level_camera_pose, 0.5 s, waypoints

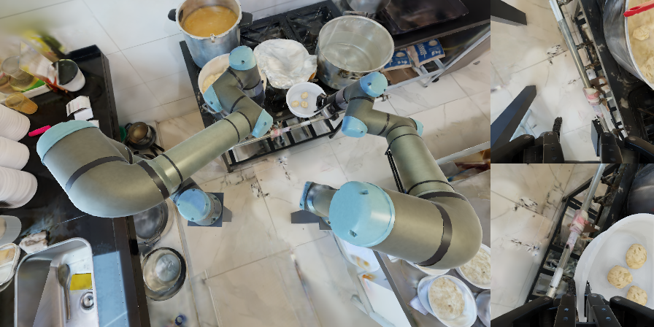R 312 820 499, -24 93 28, -62 -37 70, 9. L 50 768 460, 24 97 -1, 9 -2 100, 35. Camera 986, -3 96 29, 100 3 0
R578705375476593528438463570009 L513692365524597499509498600035

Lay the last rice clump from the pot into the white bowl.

R633699360505593535512464593009
